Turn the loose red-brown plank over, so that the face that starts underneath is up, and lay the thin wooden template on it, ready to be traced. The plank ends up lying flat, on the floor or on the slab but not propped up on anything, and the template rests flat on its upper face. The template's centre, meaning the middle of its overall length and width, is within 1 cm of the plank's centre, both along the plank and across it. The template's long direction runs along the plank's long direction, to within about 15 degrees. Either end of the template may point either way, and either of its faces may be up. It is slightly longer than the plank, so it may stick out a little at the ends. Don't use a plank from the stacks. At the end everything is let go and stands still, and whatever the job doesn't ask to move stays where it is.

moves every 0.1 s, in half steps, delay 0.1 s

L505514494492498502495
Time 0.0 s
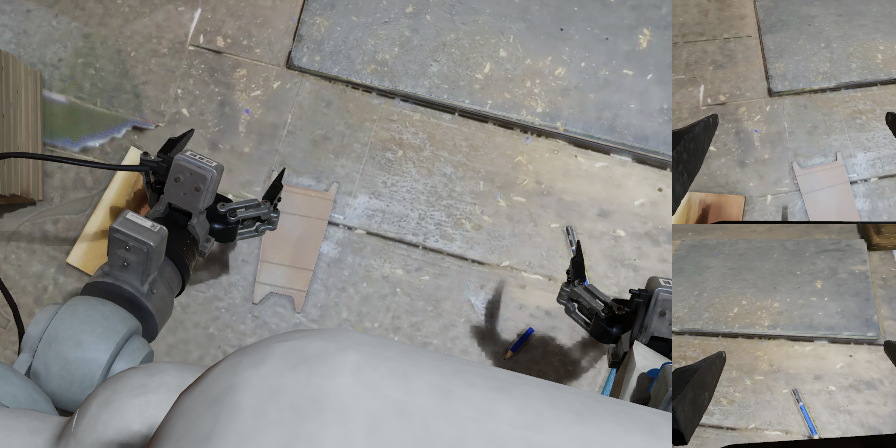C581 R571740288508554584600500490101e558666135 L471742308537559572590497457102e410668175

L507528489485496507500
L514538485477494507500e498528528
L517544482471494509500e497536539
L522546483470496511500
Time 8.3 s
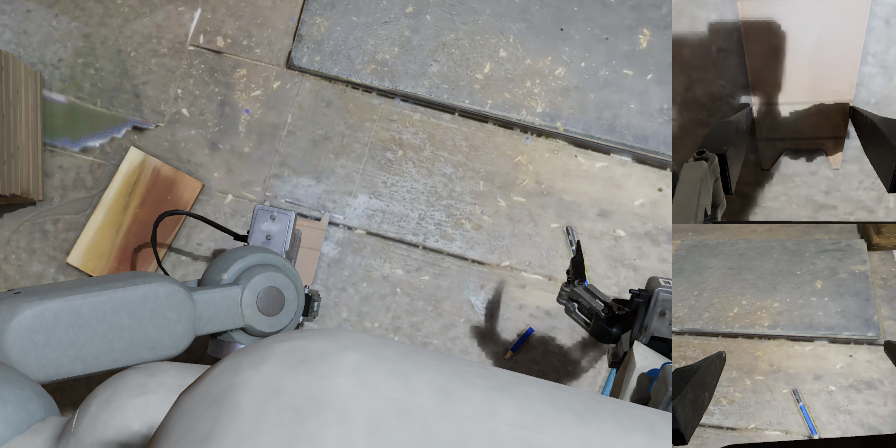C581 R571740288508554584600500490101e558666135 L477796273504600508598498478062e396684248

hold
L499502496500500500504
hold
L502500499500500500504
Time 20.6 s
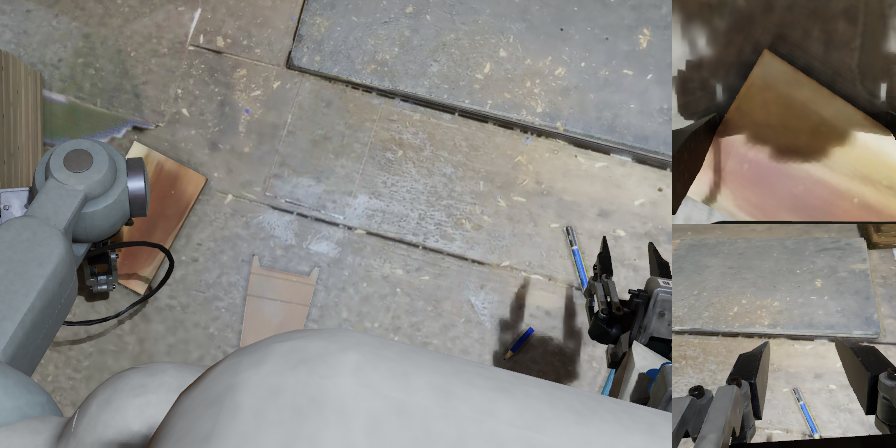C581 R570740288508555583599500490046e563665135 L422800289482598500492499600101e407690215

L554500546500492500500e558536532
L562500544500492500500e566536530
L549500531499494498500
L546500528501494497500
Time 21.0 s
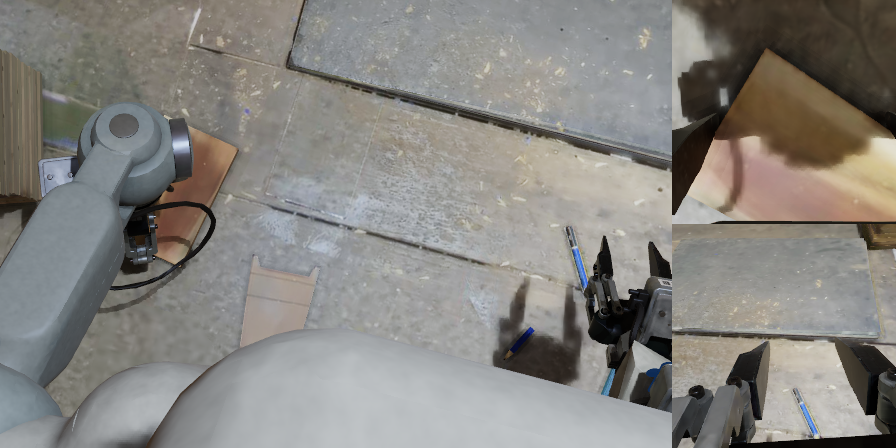C581 R571740288508555583599500490046e563665135 L433800296482598499487499599101e416696221

L556502525501494496500
L554500519500496494500
R495506504497498503500 L553500515501496496500e538514509
R488512510494496508500 L561500515503494495500e546514507
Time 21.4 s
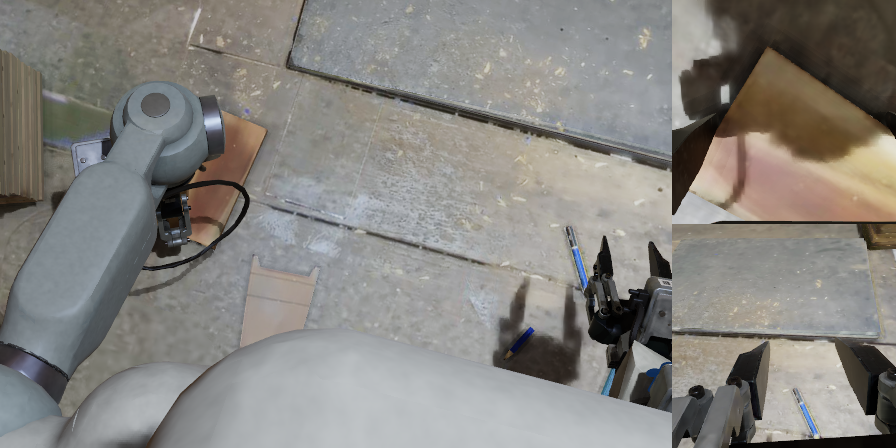C581 R570740288508555583599501490046e563665136 L443800301485599499483499599101e422698225

R490510509496496508500 L558500511502494493500
R488516510494496508500 L551500509501496496500
R481526512490496514500 L561500508501496496500
R483518514493496511500 L558500505501498496500
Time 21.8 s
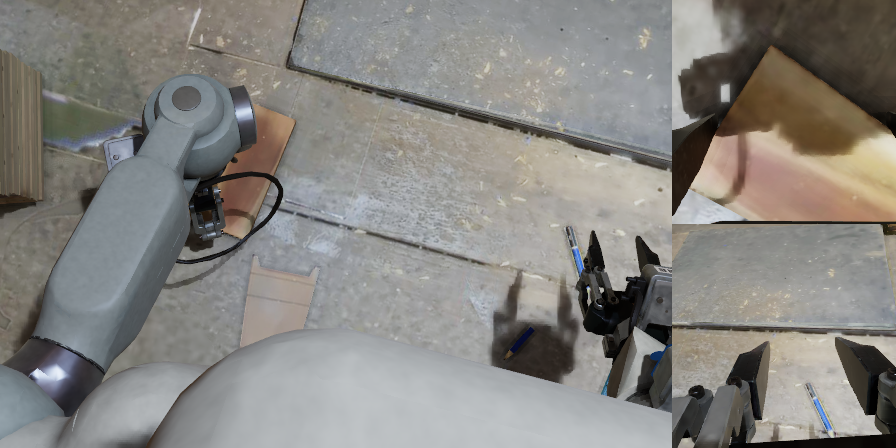C581 R567743290502559581599507492046e565668138 L454800302489599499479498598102e429700226

R481520514491496511500 L555500502501496496500
R473530515486494517500 L561500502503494495500
R482520516492494513500e530522528 L557500501
R482522516492494513500e535520531 L554500498501498496500
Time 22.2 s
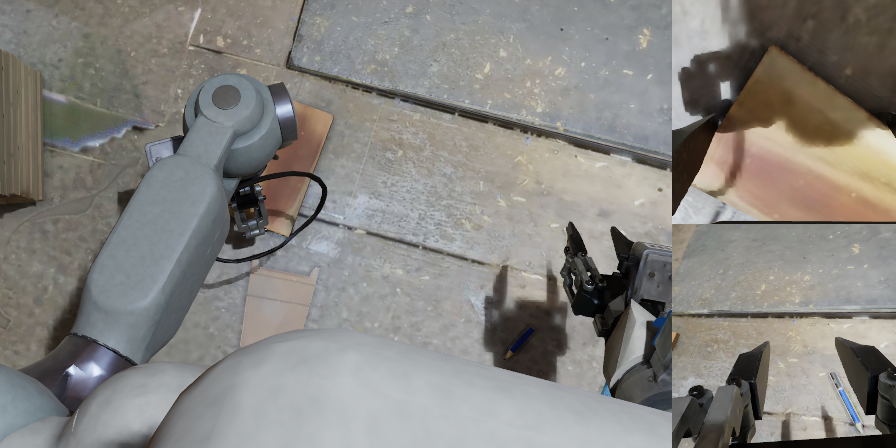C581 R563748293493564576598517495046e567674143 L466800303493600500476498597102e436702227

R476530516486494517500 L560500496501496496500
R482522516490496514500 L555500495
R483522518492496513500e533518534 L556500493501498497500
R474530517488494516500e545520543 L561500494503496497500
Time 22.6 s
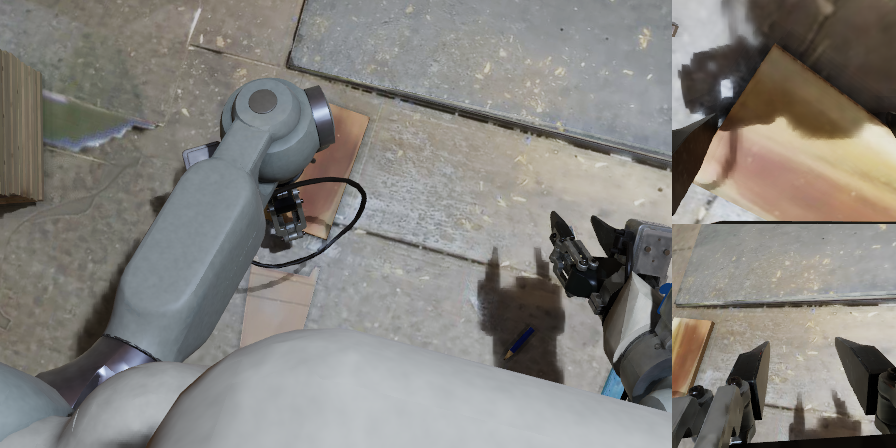C581 R558753297484568571596527496046e572678150 L477800302495600500473499596102e442702227

R485526513490494509500 L558500490
R481526514490494514500 L548500492499500498500
R472534517485494519500e541520552 L548500493501498497500
R472538525484494522500e552520566 L550500493
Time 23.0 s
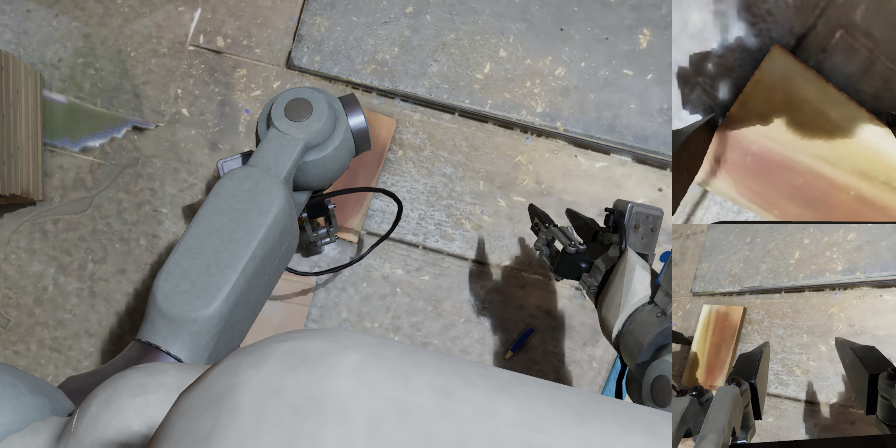C581 R553759300473571565593538498045e578682158 L487801300497600501471498596102e447703226

R474540523485492519500 L533500492
R471540522485492519500 L508496491
R471540522483492520500e577498581 L495492491
R475540522483492520500e575494588 L495472491507506496500
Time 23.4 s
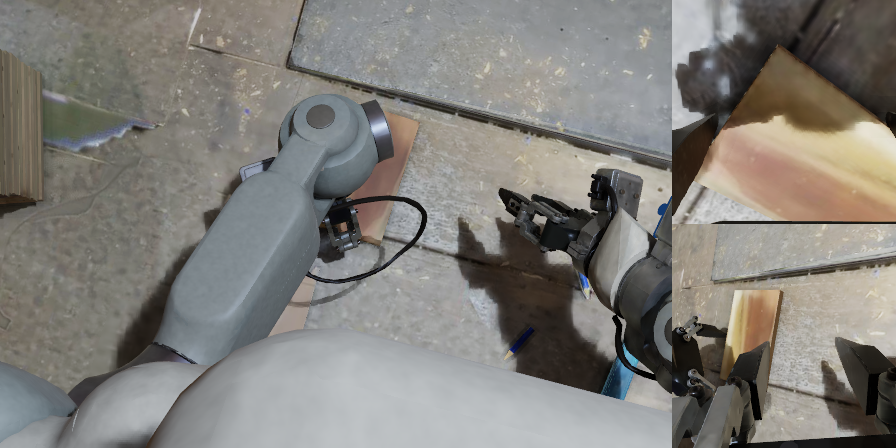C581 R545766304458572556585552497045e589685172 L492800299499600501471498596102e449702225

R477542522485492519500 L499452496512514492500
R472542519483490520500 L501452496519522492500
R470542520483492520500e546492595 L506460494522526491500
R478540524484492517500 L509468482522526489500
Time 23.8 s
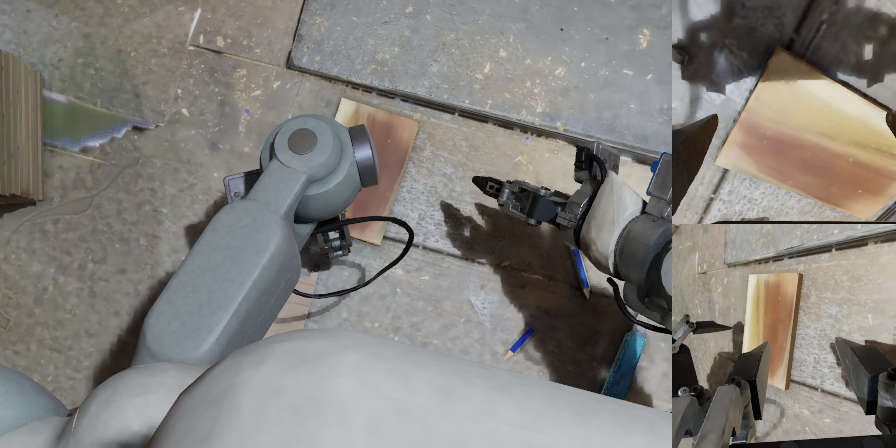C581 R538773309444569545576565496045e599685189 L492793298504599511482490598102e443701217

R477544520483492520500 L507470481522526489500
R473540521483492520500e521490602 L508472479520526490500e430478463
R481540519484492517500e516486598 L508476479516524491500e428478476
R490530514490496509500 L506484486513518494500
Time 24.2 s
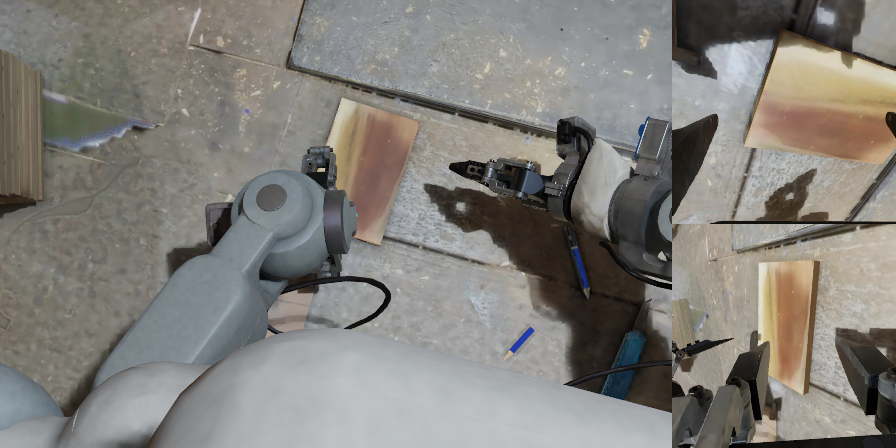C581 R531780313431564534566575492045e605683207 L494788294515596523498477597102e432697208

R492526509492498507500 L507488483513514494500
R485520507491496511500e501490556 L507488481513516494500
R488518510492496509500e501488558 L504490480509514495500e451484496
R499518509495496504500 L504490486507512496500e454486506
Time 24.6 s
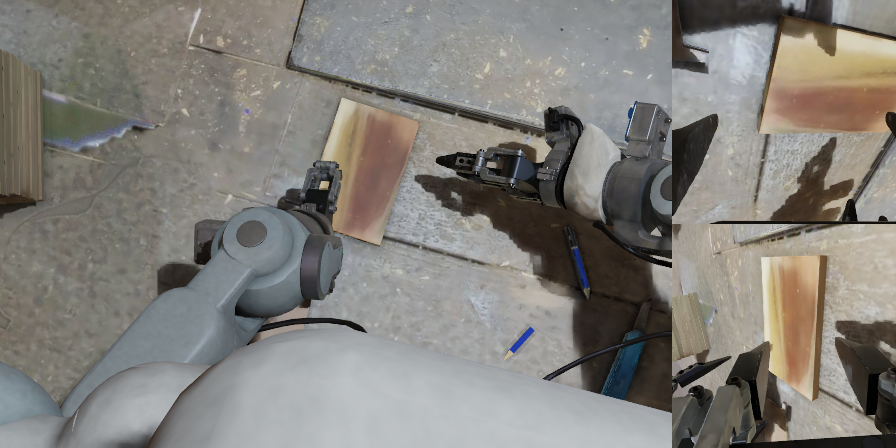C581 R527784315426560529560579489045e605682219 L495786292522593530508468594102e425694204

R495514504495498506500 L505492488508512498500
R493512504495498506500 L508494485508510498500
R493510504495498506500e500488540 L508494485507510496500
R493508504495498504500e500486540 L504494486507510496500e465486502
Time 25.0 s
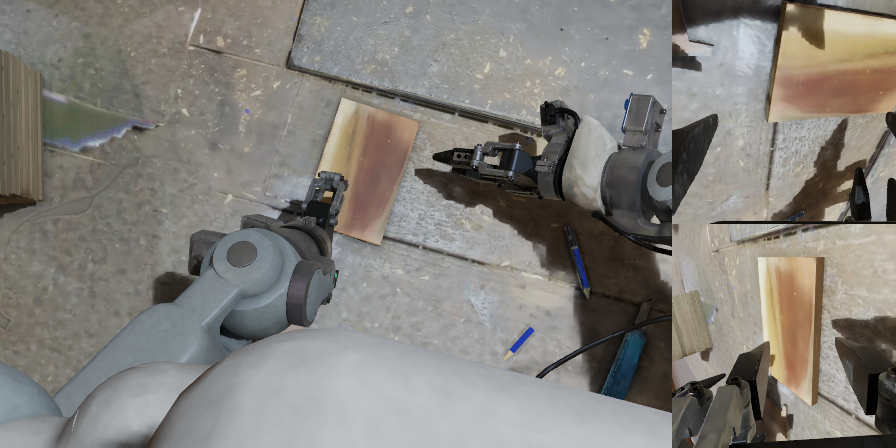C581 R526787316423558526557581488045e603681226 L496785289527590533514463592102e418692203

R498508501 L500498492506506498500e471492509
R499504498 L501500496
hold
hold
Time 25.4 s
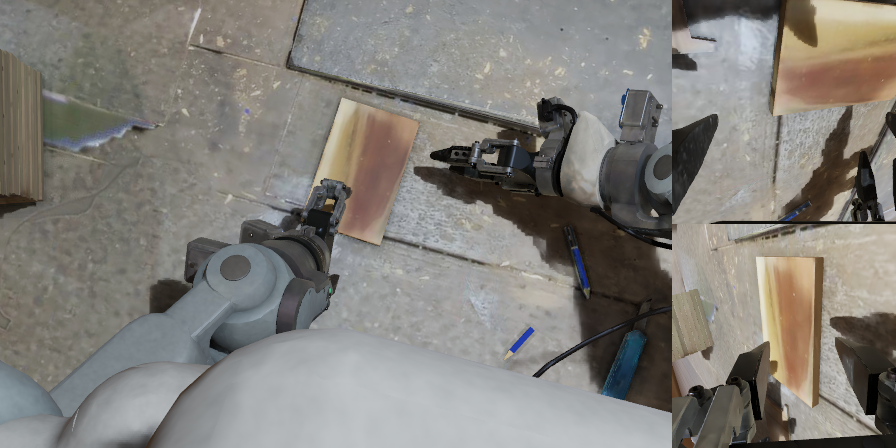C581 R525788317422558524557581487045e604680230 L497785288530589535516460590102e414690204

hold
L495520506500502500460
L491542511500504500460
L490558514499504503460
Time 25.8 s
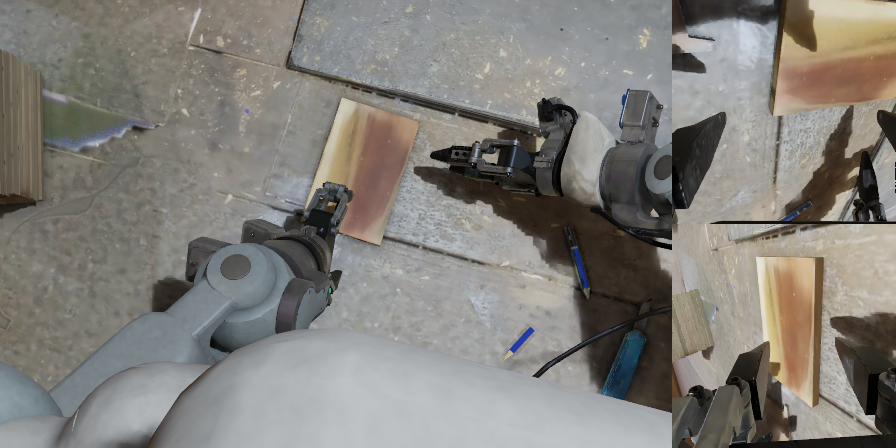C581 R525788317422558524557581487045e604680230 L497787289531589534517459590084e415691205

L492560513499502503466
L500544513500500500478
L502530512498500501488e500510527
L504514520e497508532
